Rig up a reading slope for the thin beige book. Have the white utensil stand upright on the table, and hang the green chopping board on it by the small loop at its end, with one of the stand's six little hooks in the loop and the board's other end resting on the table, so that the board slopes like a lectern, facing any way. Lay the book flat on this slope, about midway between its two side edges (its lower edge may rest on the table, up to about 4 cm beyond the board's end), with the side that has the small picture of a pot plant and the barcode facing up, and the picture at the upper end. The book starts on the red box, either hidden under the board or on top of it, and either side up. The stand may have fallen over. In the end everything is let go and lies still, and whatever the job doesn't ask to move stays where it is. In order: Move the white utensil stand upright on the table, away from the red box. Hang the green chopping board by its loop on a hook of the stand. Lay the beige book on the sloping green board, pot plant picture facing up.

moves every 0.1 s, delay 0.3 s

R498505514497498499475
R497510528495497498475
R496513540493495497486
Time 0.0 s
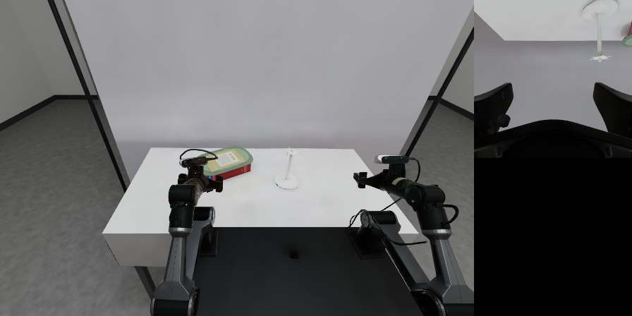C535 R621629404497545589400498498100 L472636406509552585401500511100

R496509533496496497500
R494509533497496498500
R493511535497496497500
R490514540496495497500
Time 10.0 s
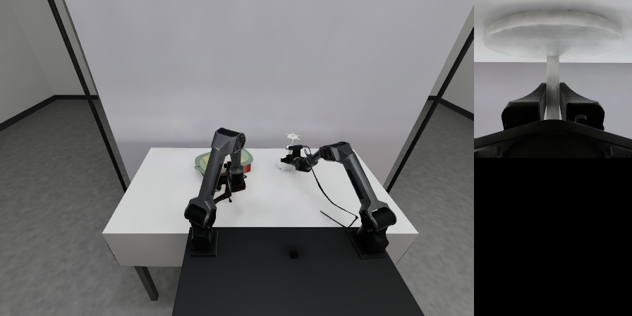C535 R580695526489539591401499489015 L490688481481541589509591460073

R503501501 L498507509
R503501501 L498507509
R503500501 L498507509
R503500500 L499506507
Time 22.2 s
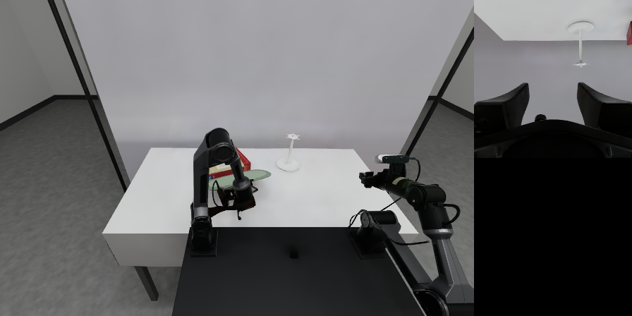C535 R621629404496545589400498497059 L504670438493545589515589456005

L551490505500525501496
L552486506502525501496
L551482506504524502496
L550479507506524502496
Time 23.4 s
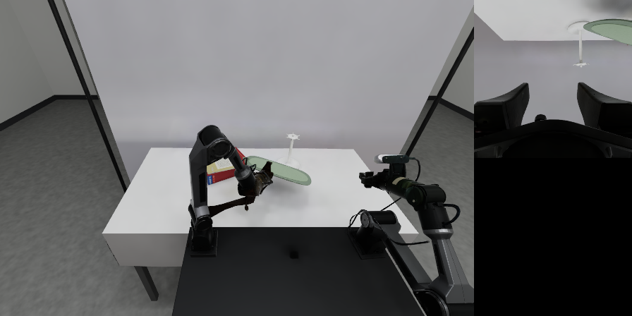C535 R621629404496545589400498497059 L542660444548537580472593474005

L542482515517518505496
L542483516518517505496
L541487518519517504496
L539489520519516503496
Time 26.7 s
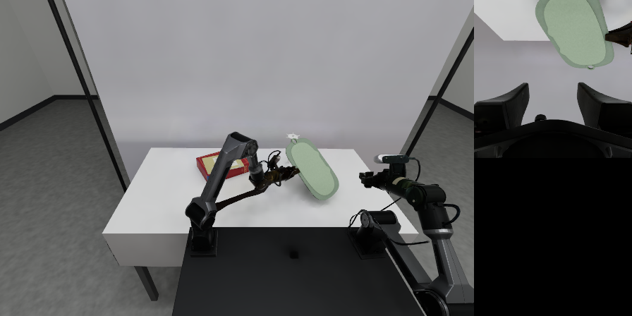C535 R621629404496545589400498497059 L576670461587515547462581544005

L510502511
L520503522
L520505522
L519512520499500503496
L517517517499501504496
L517517517499501504496
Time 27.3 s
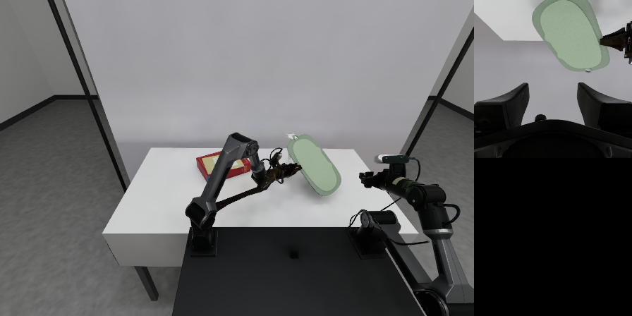C535 R621629404496545589400498497059 L580667465587512548464581546005

L515515514499501504496
L510514508498501504496
L506514507499501503496
L503515507499501503496
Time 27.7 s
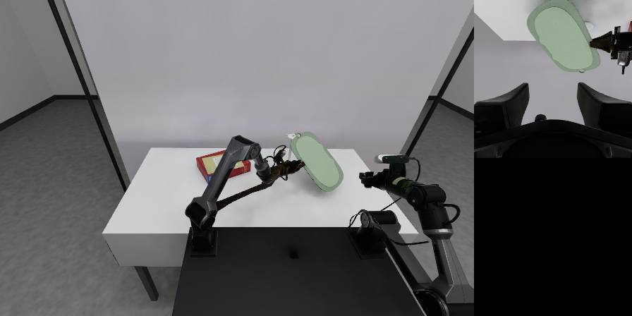C535 R621629404496545589400498497059 L586668472587511549464581546005

L502516507499501504496
L502516507499500504496
L502515507499500504496
L502515507499500503496
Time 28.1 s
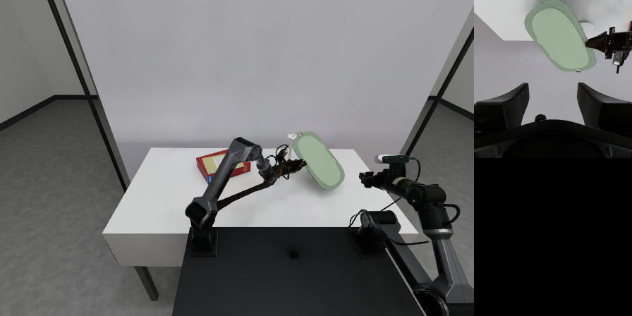C535 R621629404496545589400498497059 L588670475587511548464581546005

L501514507499501503496
L501513503499501503496
L501512500499501503496
L501511499499501503496
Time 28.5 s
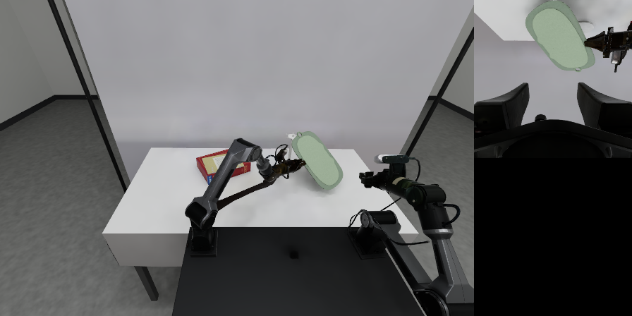C535 R621629404496545589400498497059 L588671478586512549463581546005

L502510499499501503496
L501510499499500503496
L501510499499500503496
L501510499499500503496
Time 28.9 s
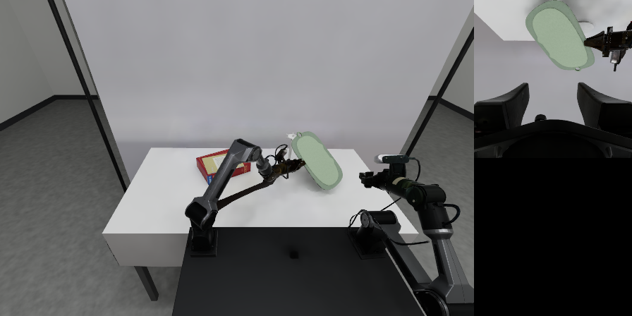C535 R621629404496545589400498497059 L588672479587512549463581546005

L501507499
L501503499
L501499498
L502498499
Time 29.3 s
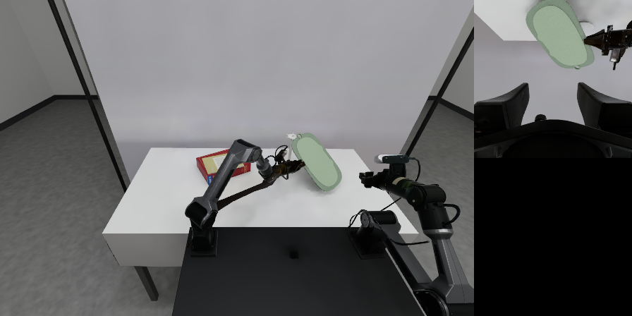C535 R621629404496545589400498497059 L588674479586514549462581545005

L501498499
L501498499
hold
hold
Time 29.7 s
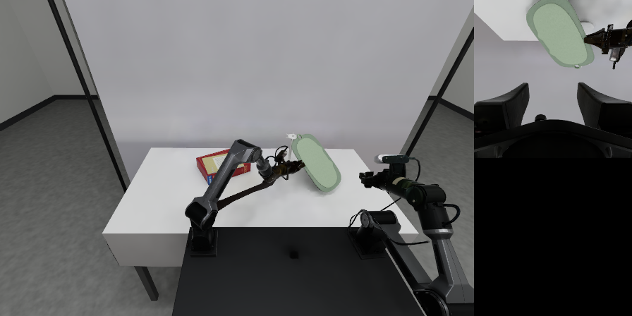C535 R621629404496545589400498497059 L588675479586515549461580545005

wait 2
L500503500
L500506500
L500506500
L501508500
L500508500
L500507501501500499496
L500507501
L500507501
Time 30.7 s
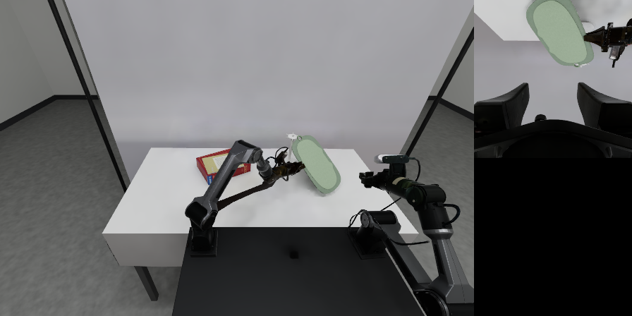C535 R621629404496545589400498497059 L588677478586516548460580545005

L500504501
L500502501
L499502501
L499502501
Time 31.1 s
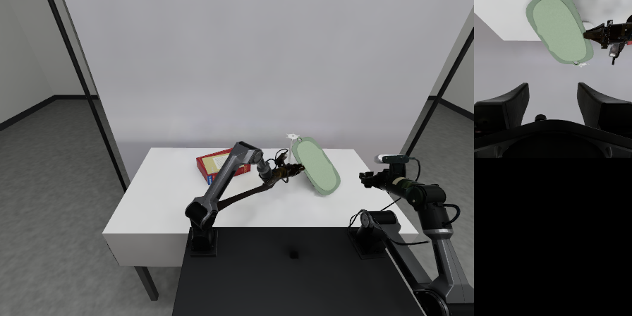C535 R621629404496545589400498497059 L588679478586516548460579546005

L499502501
L499502501
hold
hold
hold
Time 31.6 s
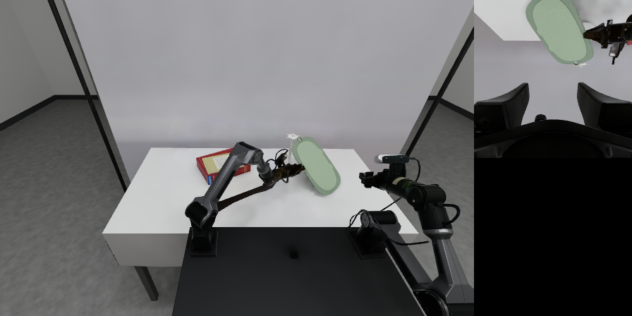C535 R621629404496545589400498497059 L588679478586515548461579547005

hold
hold
L499500500500500500540
L500499499500500500540
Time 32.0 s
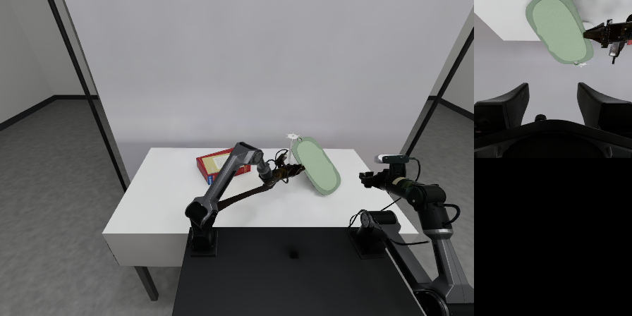C535 R621629404496545589400498497059 L588679478587514548461579547005

L488499493499500501540
L476502486498500503537
L466499481499500505523
L462497480500500507508
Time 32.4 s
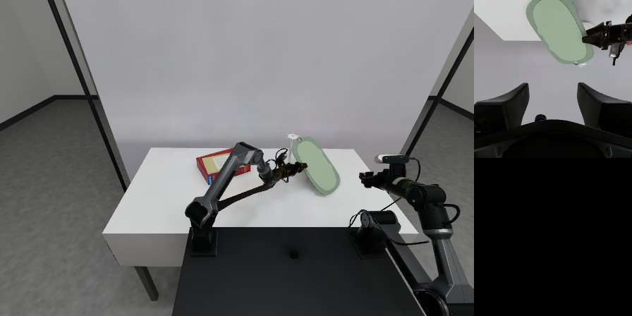C535 R621629404496545589400498497059 L589677478587511548464580548043

L470499484501500507500
L475507489504499513500
L478515494507497519500
L477521495509496524500
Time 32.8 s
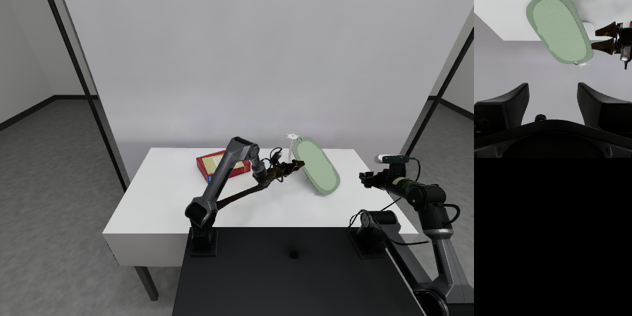C535 R621629404496545589400498497059 L579672474586510549463580548072

L475525498509495526500
L474526499509495527500
L474526499508495527500
L474525499508495527500
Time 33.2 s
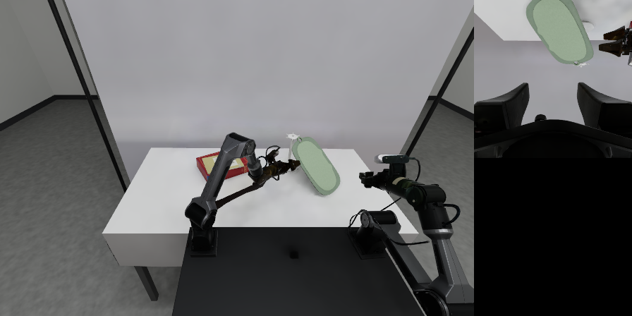C535 R621629404496545589400498497059 L573671474583516554452568555072

L474525498507495527500
L474525496507496527500
L474525495506496527500
L474525495506497528500
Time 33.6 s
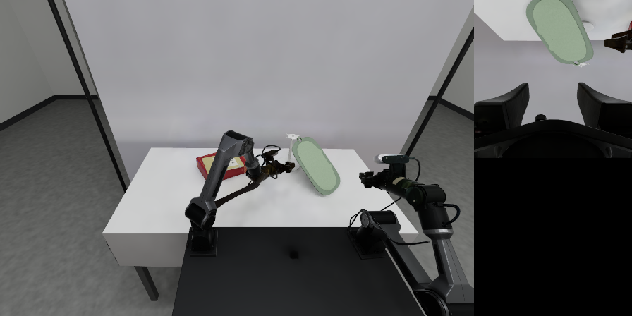C535 R621629404496545589400498497059 L565673476574525562434547559072

L475524495505497528500
L475524494505497528500
L475524493504497527500
L475524493503498527500
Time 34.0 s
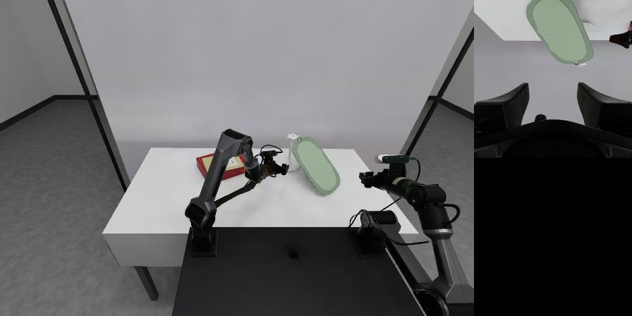C535 R621629404496545589400498497059 L558675478563534570422521559072

L475524493503498528500
L475523492502498528500
L475523492502499528500
L475522492501499527500
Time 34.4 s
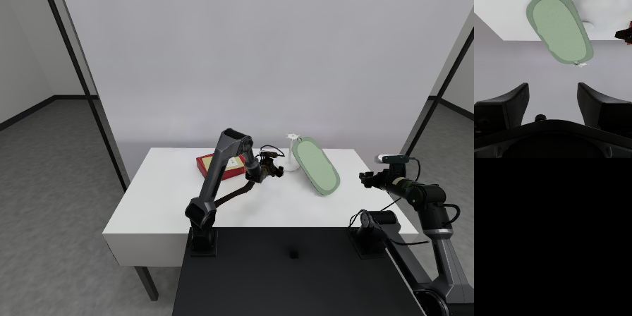C535 R621629404496545589400498497059 L550677480550539577417495556072

L475522492500499527500
L475521491500499527500
L475520491500500527500
L475518491499500527500
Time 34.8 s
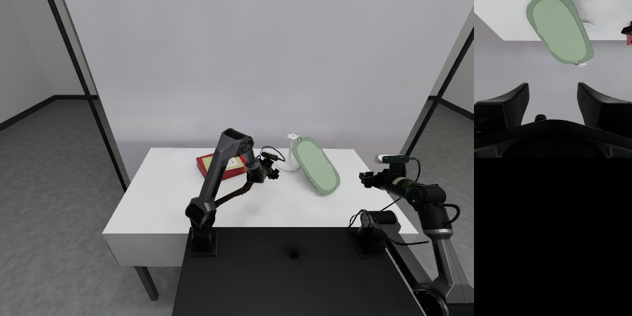C535 R621629404496545589400498497059 L543679482535544583420468551072

L475517493500500527500
L475516493499500527500
L475516493499500527500
L474517492498500526500
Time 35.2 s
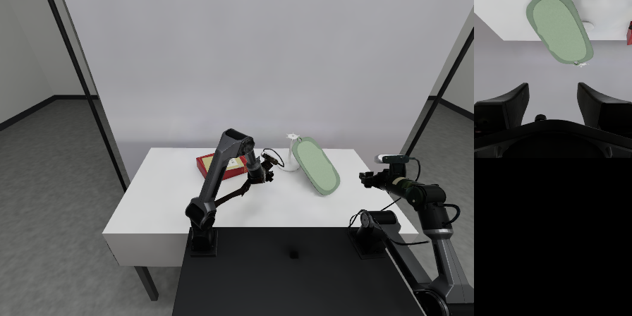C535 R621629404496545589400498497059 L535681482520547586431444546072

L474517492498500526500
L474518492497500527500
L474519491496500527500
L474518491495500527500
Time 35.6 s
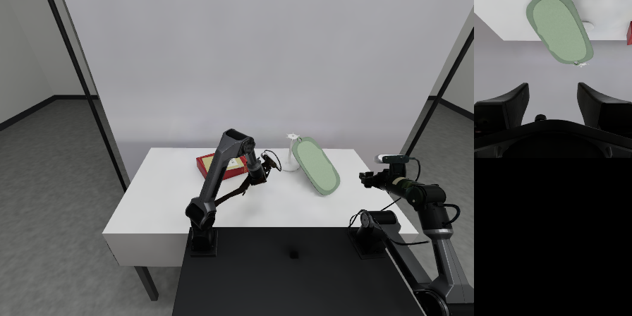C535 R621629404496545589400498497059 L526680483505546589447426541072

L474517491495499527500
L474516493495500526500
L475516496495500524500
L481518508497501517500
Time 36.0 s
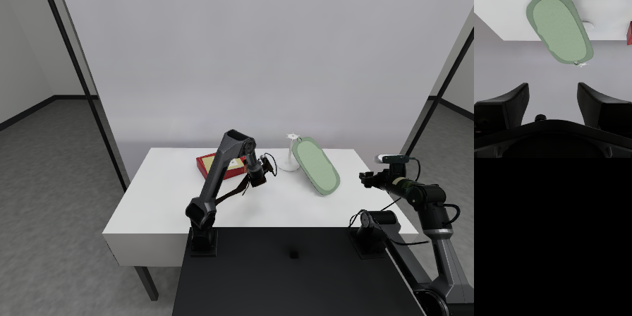C535 R621629404496545589400498497059 L518681484490543590468413538072

L486521516499501511500
L490521520500501506500
L495519518500502504500
L498516510498503503500
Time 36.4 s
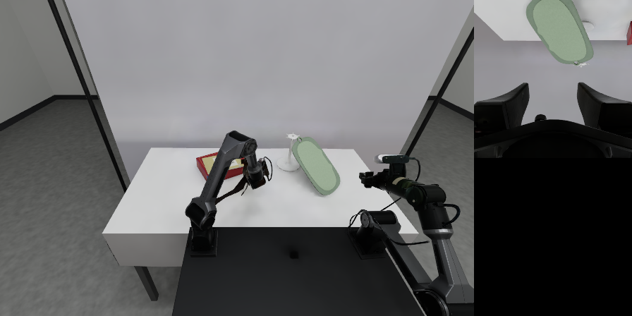C535 R621629404496545589400498497059 L510682485478539590487408537072

L500516507497503502500
L501516506497503501500
L500516506497503501500
L500516505497503502500
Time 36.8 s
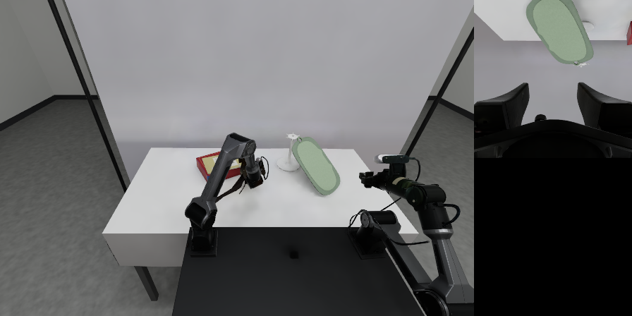C535 R621629404496545589400498497059 L507684492476535591490406533072

L500516505497503501500
L500516505497503501500
L500516505497503501500
L501516502496502501500
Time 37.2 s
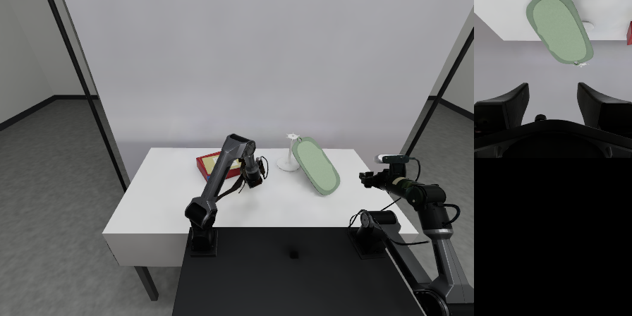C535 R621629404496545589400498497059 L507685495476533591491406532072

L501514500496502500500
L502514497496503501500
L502514496495503501500
L502514496495503501500
